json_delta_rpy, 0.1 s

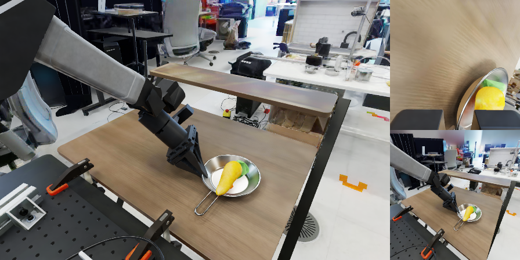R 505 -90 21, 35 -59 -73, 42 -60 69, 4. Camera 192 -316 394, 66 52 -54, 61 -79 -1

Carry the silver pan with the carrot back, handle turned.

{"arm": {"position": {"x": -1.4, "y": 0.4, "z": 5.0}, "rotation": {"roll": -0.4, "pitch": -0.2, "yaw": 0.1}, "grip": 0.00}}
